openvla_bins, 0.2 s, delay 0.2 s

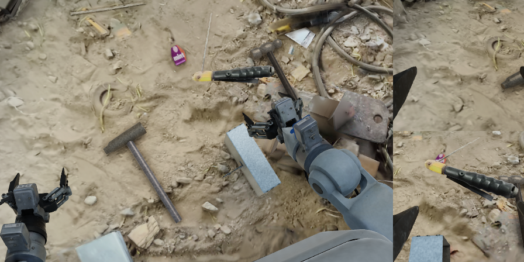R 156 -68 1164, -39 -51 76, 86 -49 11, 101. L -357 91 1102, -10 -69 72, 99 -12 3, 101. Camera 1332, 0 -22 -98

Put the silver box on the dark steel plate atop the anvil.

131 152 126 119 134 126 255 128 128 128 128 128 128 255
